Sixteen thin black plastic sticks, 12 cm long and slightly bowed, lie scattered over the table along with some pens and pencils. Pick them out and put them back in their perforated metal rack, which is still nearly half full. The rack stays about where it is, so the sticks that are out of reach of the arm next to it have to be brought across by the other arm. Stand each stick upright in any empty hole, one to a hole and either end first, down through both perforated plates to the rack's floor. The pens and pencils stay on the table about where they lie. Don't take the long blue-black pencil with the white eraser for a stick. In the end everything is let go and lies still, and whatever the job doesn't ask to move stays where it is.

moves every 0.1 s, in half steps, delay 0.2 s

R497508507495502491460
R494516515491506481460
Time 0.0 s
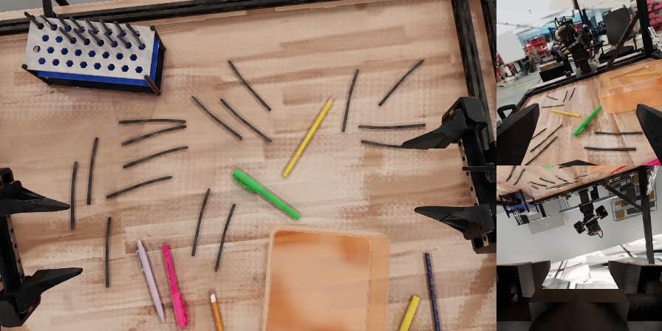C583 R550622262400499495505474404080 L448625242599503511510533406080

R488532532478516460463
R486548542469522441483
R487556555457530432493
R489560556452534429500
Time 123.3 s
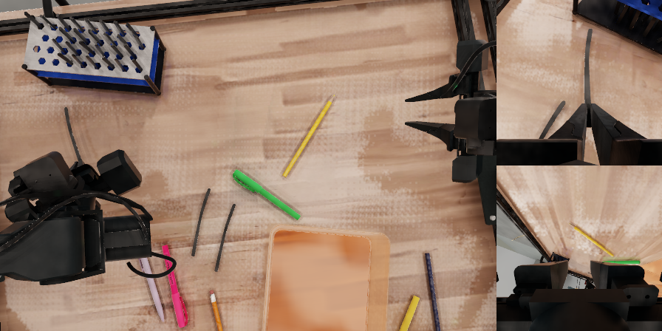C583 R559646289423561515509534406030 L433660273473575560587492549003

L489418571467424445497
L489414567469426439497
L484412563471426435497
L485408561472430434497
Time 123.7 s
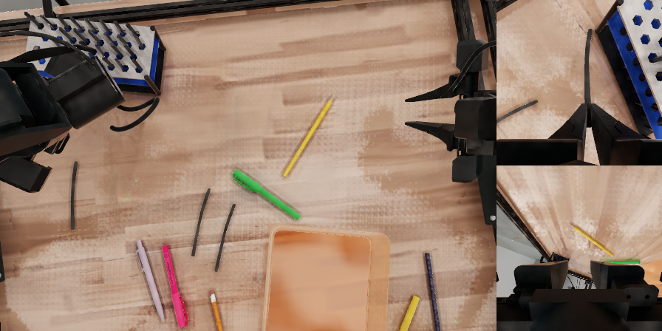C583 R559646289423561515509534406030 L432644288479595524542486590003

L476406570480436430497
L473402580487442429497
L472410590494454432497
L473416593501464435497
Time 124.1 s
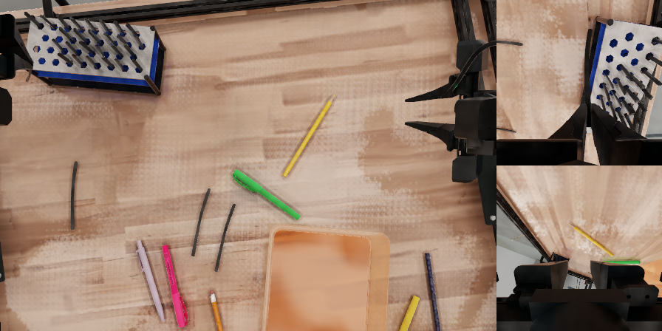C583 R559646289423561515509534406030 L428626302519598506489496599003

L487460577499476441497
L498496560493484445497
L505536530492494468497
L502550512498498490497
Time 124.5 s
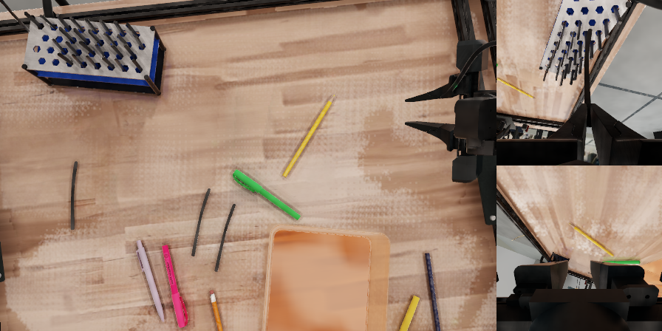C583 R559646289423561515509534406030 L424614318557581513466509594003

L502544501
L502526501
L500510500
hold
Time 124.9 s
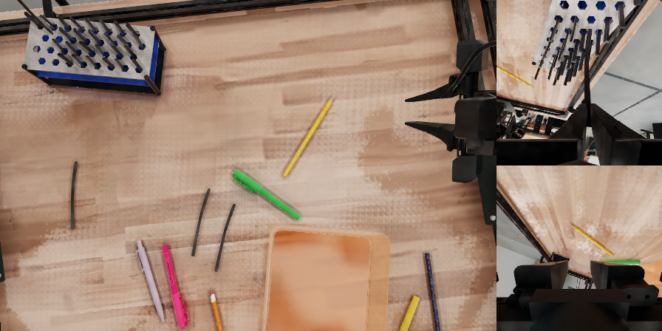C583 R559646289423561515509534406030 L424622321564576512465515593003

hold
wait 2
L501506498
L502512496502500501497
L501520498
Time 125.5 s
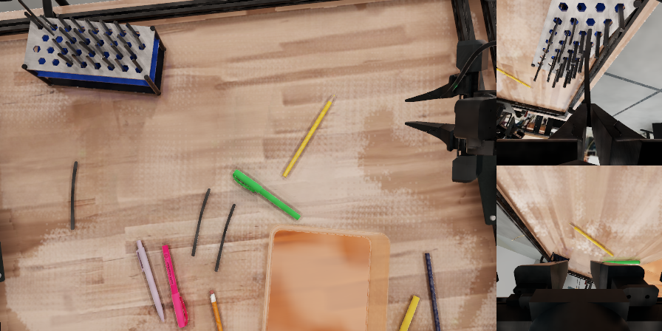C583 R559646289423561515509534406030 L424623321564576512465514593003

L500518500
L500524500
L499530502
L499534502
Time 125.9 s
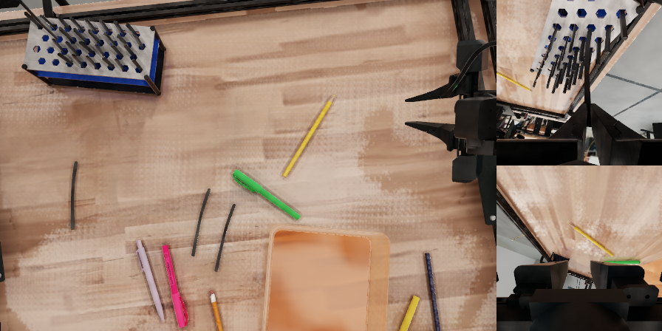C583 R559646289423561515509534406030 L424626320564576513465514593003

L501534503
L500536500
L501532498502500501497
L501544498506500502497
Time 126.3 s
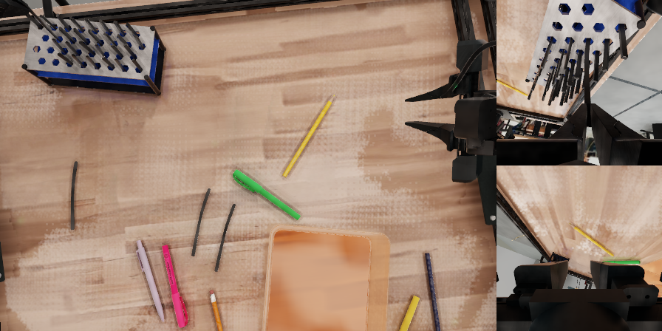C583 R559646289423561515509534406030 L424632321564576513465513593003

L502558494509500504497
L502550496509500504497
L501534498506500502497
L501514498
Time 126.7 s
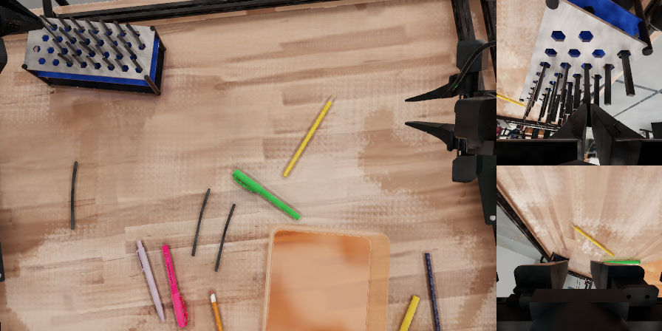C583 R559646289422561515509534406030 L425642320563576516465509593003

L500506500
hold
hold
L500500500500500500514
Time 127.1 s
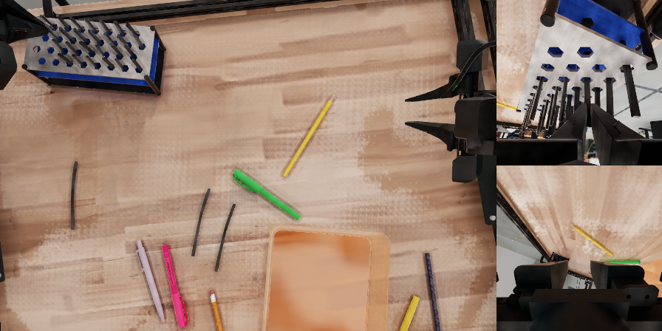C583 R559646289423561515509534406030 L425645319562577517465507594003

L500500500500500500508
L498482499500500500505
L496466498
L503454462502504520500
L512450427502510540500
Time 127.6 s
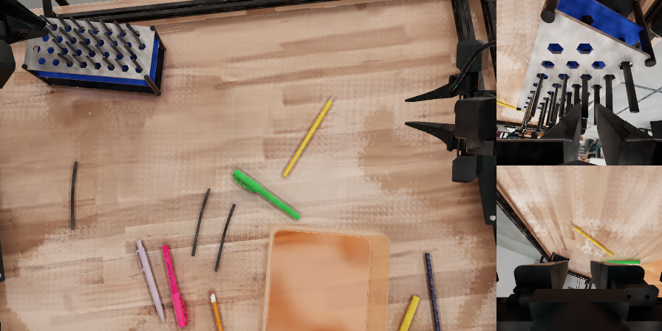C583 R559646289423561515509534406030 L425643319562577517465507593011

L518490392498524560511
L518530377495532572511
L514556376499542578507
L509562382504548578500
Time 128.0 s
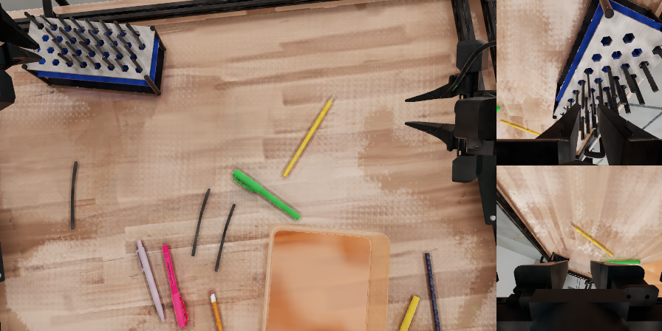C583 R559646289423561515509534406030 L427637304538592511477498597017

L502562392511558572500
L499562395514566569500
L495554404520572565500
L494548408524576560500
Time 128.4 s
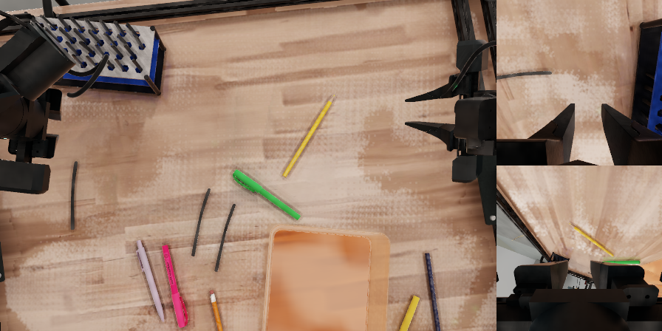C583 R559646289423561515509534406030 L429649280491599511517491598021

L491544414530580552500
L492540416531584546500
L493534425532586538500
L491530429532586531500
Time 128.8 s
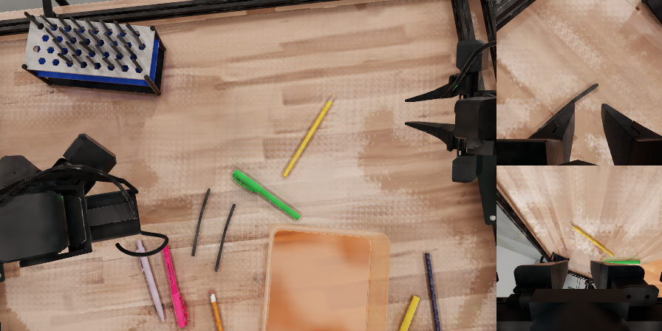C583 R559646289423561515509534406030 L428659261468585542569492571021

L492524442528574521500
L494518452522560514500
L495510470515540506500
L497506481509526504500
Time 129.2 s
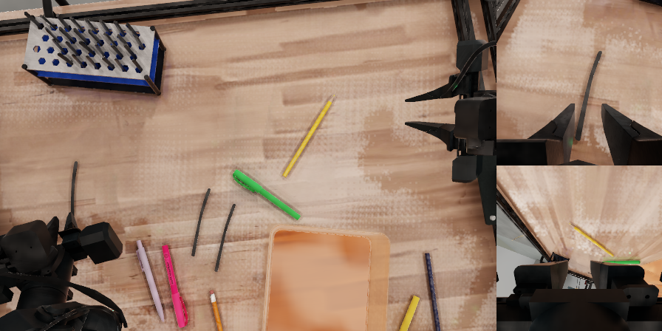C583 R559646289423561515509534406030 L427664248485568572597498522021

L499502493504510502500
hold
hold
hold
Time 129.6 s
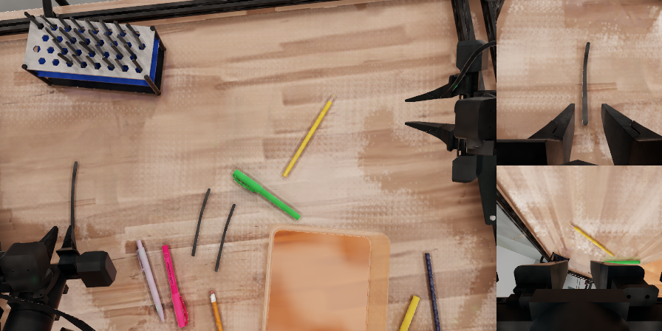C583 R559646289423561515509534406030 L426665245495564577600499507021

hold
L499512506
L500524511
L498532510
L499532508
L500524504
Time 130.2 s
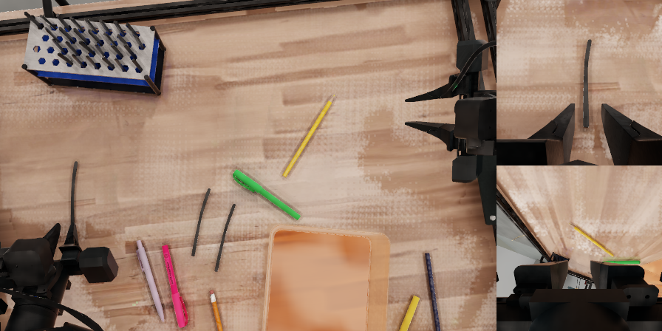C583 R559646289423561515509534406030 L426669246495564577600499507021

L499518502
L499510502502500501478
L499504502502500501478
L500502500500500500489
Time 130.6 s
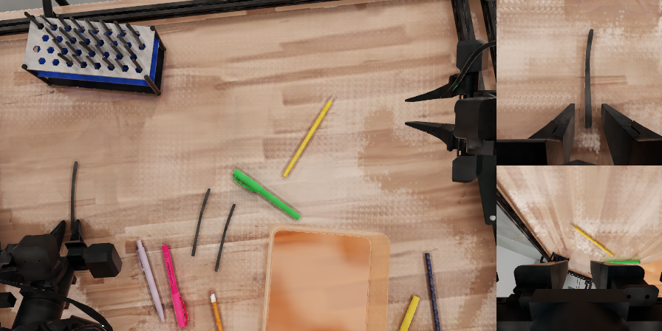C583 R559646289423561515509534406030 L426673247495563577600499507016

L505498498
L505496498
hold
hold
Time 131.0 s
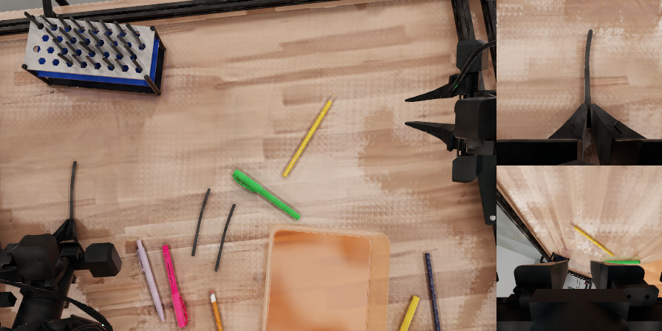C583 R559646289423561515509534406030 L426673247495563578600500507003

hold
L502490510500490500497
L503482519499480497497
L504464541493456495497
L503454558490438493497
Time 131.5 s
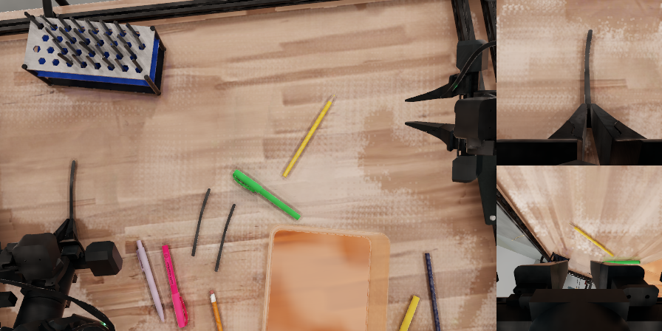C583 R559646289423561515509534406030 L426672248492563577599499511003

L501454564479424487497
L501460559472420479497
L501462559466418472497
L501460559468420469497
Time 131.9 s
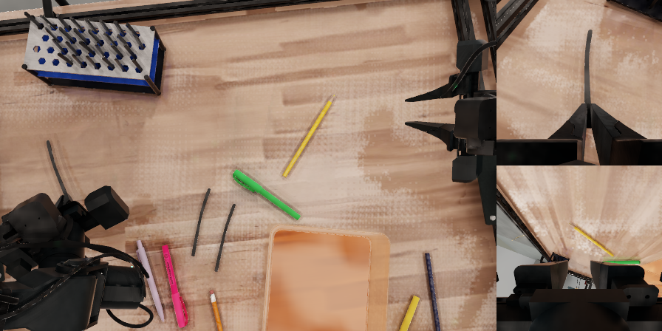C583 R559646289423561515509534406030 L427664259465572560585496553003

L499450563471424461497
L498442566472426458497
L495434572477430453497
L492430575481432448497
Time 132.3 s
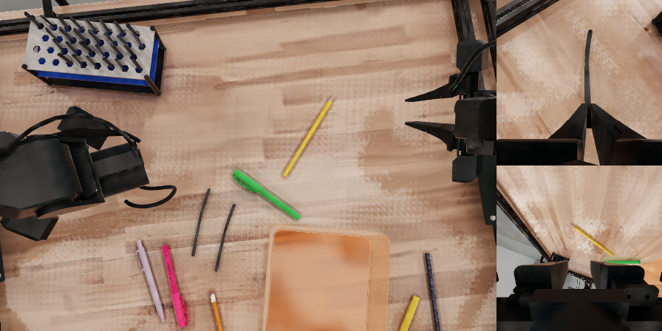C583 R559646289423561515509534406030 L427655271462590521542497591003

L491424577486436442497
L490420579489440439497
L487414581494448437497
L482414584499452436497
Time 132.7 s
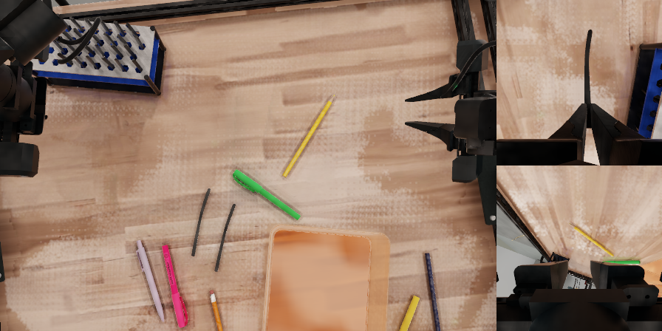C583 R559646289423561515509534406030 L426640287495600497496503600003

L479418589507462433497
L478422593511468433497
L486452583514482443497
L495478574514490452497
